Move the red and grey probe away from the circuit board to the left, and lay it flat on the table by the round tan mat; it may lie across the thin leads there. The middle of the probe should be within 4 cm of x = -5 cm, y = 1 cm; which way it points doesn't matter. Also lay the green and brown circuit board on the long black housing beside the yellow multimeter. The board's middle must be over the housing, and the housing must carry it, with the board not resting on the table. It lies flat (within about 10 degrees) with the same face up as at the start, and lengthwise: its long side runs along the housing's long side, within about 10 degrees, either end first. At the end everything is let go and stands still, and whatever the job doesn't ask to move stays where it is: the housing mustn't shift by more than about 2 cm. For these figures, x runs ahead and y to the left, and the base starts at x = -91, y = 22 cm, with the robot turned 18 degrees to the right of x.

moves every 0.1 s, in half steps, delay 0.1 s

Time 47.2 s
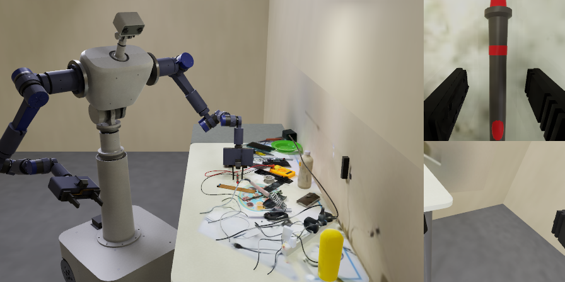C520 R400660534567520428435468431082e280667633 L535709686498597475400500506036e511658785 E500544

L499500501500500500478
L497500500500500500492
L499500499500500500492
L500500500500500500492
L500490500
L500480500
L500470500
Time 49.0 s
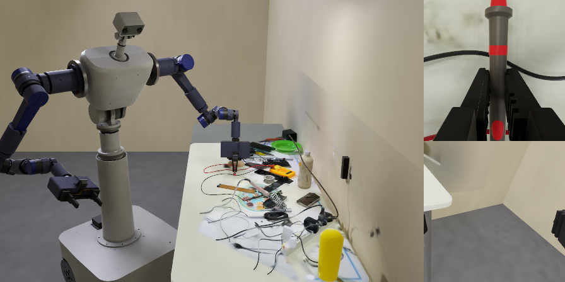C520 R400660534567520428435468431082e279667633 L532706703498597476400500506009e508656801 E500544

hold
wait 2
L500502497
L500506500
L500506500
L500508500
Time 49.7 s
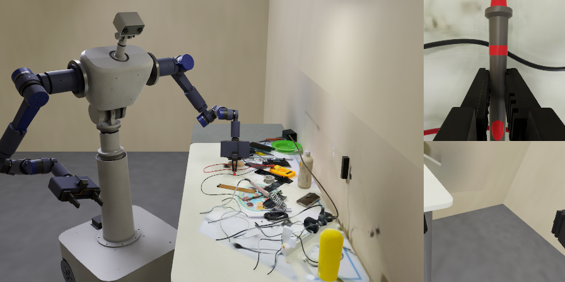C520 R400660534567520428435468431082e280667633 L532707704498597475400500506009e507656803 E500544

L500508500
L499506499
L499506499
L500508500
L500506500
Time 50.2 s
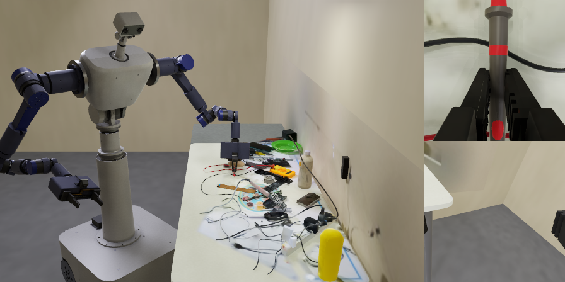C520 R400660534567520428435468431082e280667633 L532708704498597475400500506009e507656803 E500544

L499506499
L499508499
L500500500
L500500500
L500502500
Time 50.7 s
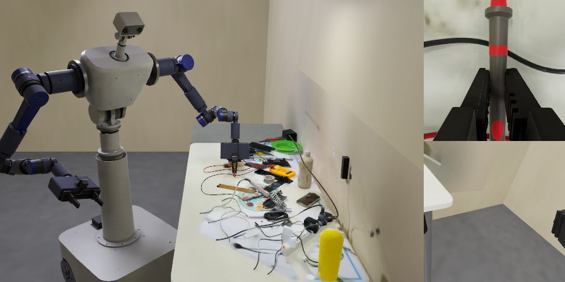C520 R400660534567520428435468431082e280667633 L532709704499597475400500506009e506656803 E500544

L499498501
L499498501
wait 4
L500500500500500500516
L499500499500500500516
L499500499500500500509
hold
hold
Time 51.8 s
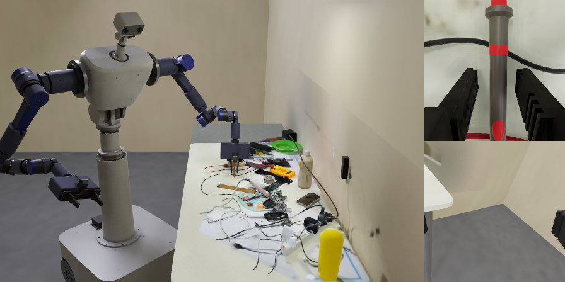C520 R400660534567520428435468431082e280667633 L532709704499597475400500506024e507656803 E500544

hold
L500480500500500500508
L500460500500500500508
L501434499500500500531
L501414499500500500529
L501448499499500499516
L501488499
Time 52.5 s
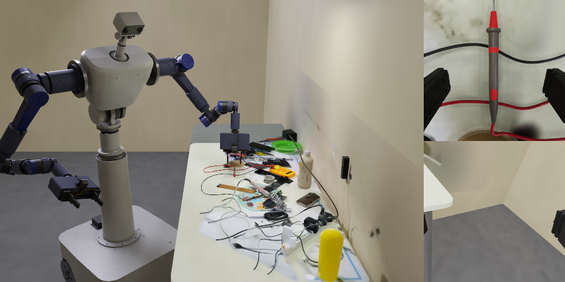C520 R400660534567520428435468431082e280667633 L532696704498597476400499506059e510654801 E500544

hold
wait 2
L508502491500494500500e500504489
L533506474500478500500e494516461
L559508451499458501500e486530425
L571512432499440504500e478538393
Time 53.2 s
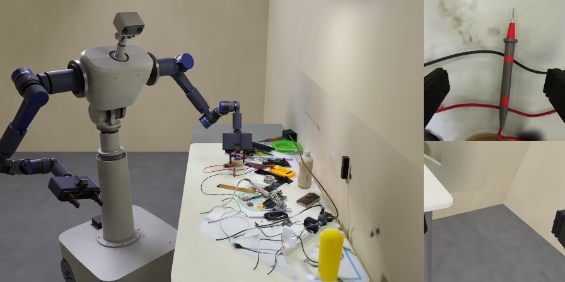C520 R400660534567520428435468431082e280667633 L537695701502597475400500493060e509656794 E500544

L567518420500430508500e471536366
L549524411504426513500e462528349
L521528406507426515500e455516337
L490528404510430515500e445502338
L463526406514438517500e442488347
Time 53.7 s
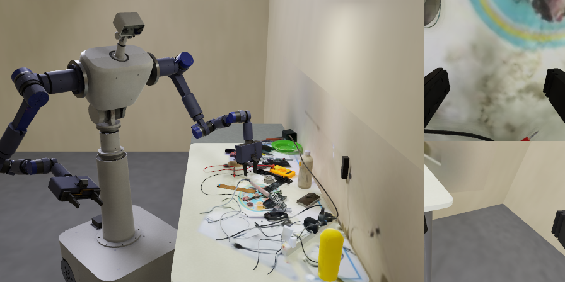C520 R400660534567520428435468431082e280667633 L550702679507598484429494430060e500663758 E500544

L443518412516450515500e444476362
L436510425517464511500e447472388
L442504444513476507500e459474419
L461500465507486504500e474484455
L486498486e490492482
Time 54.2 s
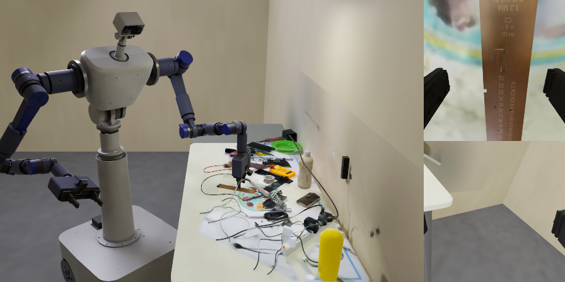C520 R399660534567520428435468431082e280667633 L537705660500600499461500408060e487658728 E500544

L497498497
hold
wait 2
L501504499
L503508500
L503508500
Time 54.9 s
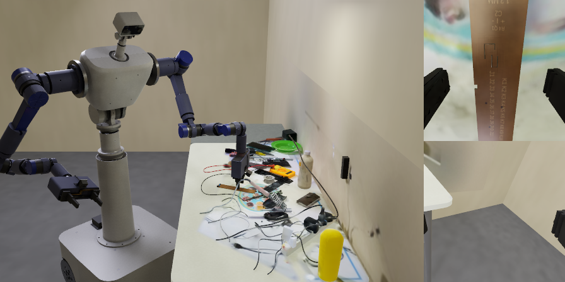C520 R399660534567520428435468431082e279667633 L536706660500600501463501407060e486657726 E500544

L503506500
L503506500500502500500
L504508499
L504508499
L503506500
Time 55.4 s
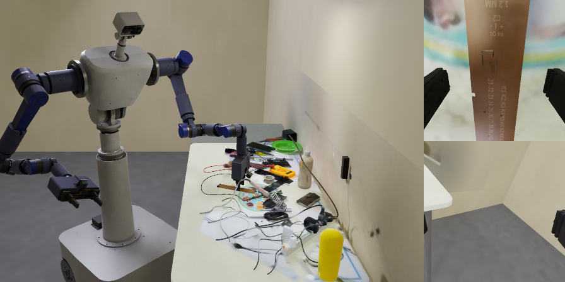C520 R399660534567520428435468431082e279667633 L537708659500600501462501407060e486657726 E500544

L503506500
L500508500
L500506500
L500506500
L500508500
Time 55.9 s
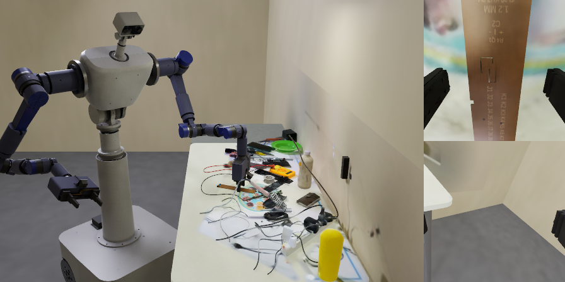C520 R399660534567520428435468431082e279667633 L537709659500600501462501407060e487657726 E500544

L501508501
L501506501
L500508500
L500508500
L500500500
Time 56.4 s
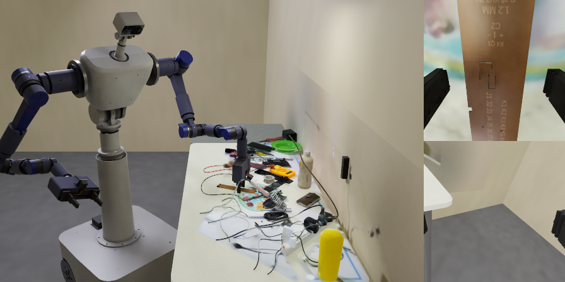C520 R399660534567520428435468431082e279667633 L537710659501600501462501407060e486658726 E500544

L500500500
L499502501
L499498501
L500496500
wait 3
L499502501500500500460
L500502500500500500460
L500500500500500500460
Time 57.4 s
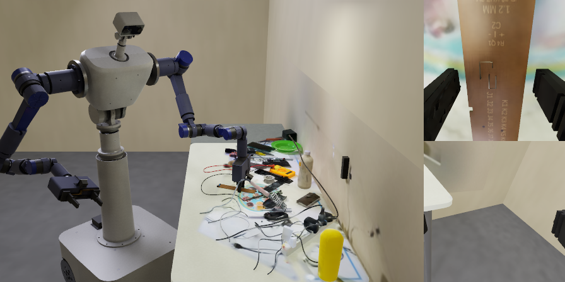C520 R399660534567520428435468431082e279667633 L537710659501600501462501408040e486658727 E500544

L500500500500500500466
L500502500500500500466
L499500501500500500466
L499482501
L500466500
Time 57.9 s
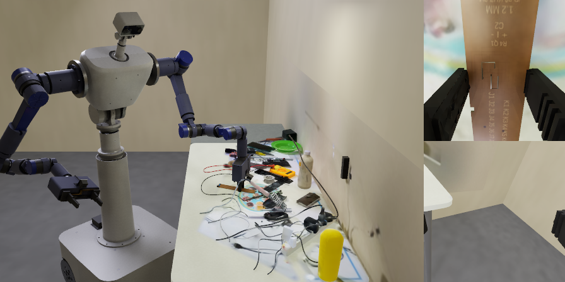C520 R399660534567520428435468431082e279667633 L537710659500600501462501408034e487657726 E500544

L500442500
L500424500
L501454499
L501490499
hold
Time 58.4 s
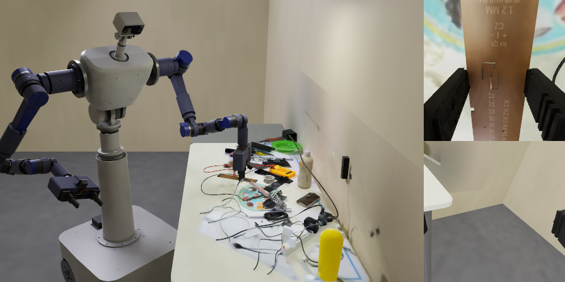C520 R399660534567520428435468431082e279667633 L538696660501600501462501407034e489655724 E500544

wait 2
L514502503500504500490e513498504
L553508509500516497490e547492517
L599512524501528496490e584480534
L637514545501534496490e611468549
L660510568500532497490e623456563
